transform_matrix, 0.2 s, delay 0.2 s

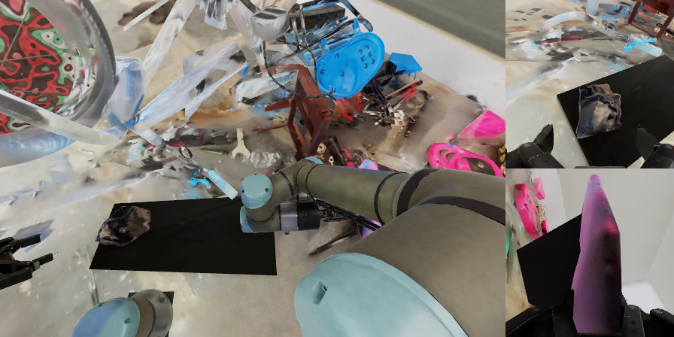R 242 -302 192, 0 -99 13, -16 13 98, 46. L 181 543 146, 53 -55 -64, -56 -80 22, 88. Camera 80 -11 759, 47 -1 -88, -2 -100 0
right matrix: 0.988 -0.155 -0.004 0.242 0.016 0.132 -0.991 -0.302 0.155 0.979 0.132 0.192; gripper: 0.046
left matrix: 0.636 -0.558 0.533 0.181 -0.242 -0.800 -0.549 0.543 0.732 0.220 -0.644 0.146; gripper: 0.088

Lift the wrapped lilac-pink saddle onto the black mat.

right matrix: 0.987 -0.163 0.002 0.251 0.023 0.127 -0.992 -0.287 0.162 0.978 0.129 0.193; gripper: 0.006
left matrix: 0.637 -0.558 0.532 0.181 -0.242 -0.800 -0.549 0.543 0.732 0.221 -0.645 0.146
